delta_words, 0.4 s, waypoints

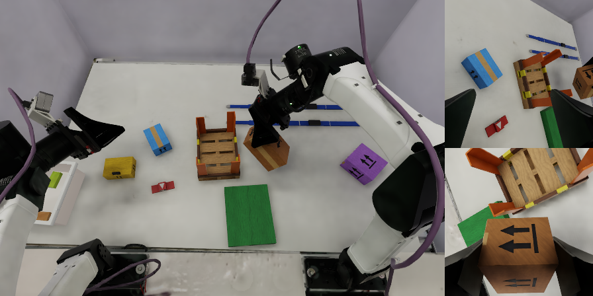R 91 526 312, -69 72 -6, 33 38 87, 74. L -285 494 296, 47 30 83, 73 -66 -17, 92. Camera 706, -1 89 45, 100 1 0

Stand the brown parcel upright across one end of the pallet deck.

R left 41 up 24 away 2 tipaway 2 ccw 9 tipleft 12 close 10 L right 10 down 12 near 1 tipaway 3 cw 2 tipleft 15 open 1
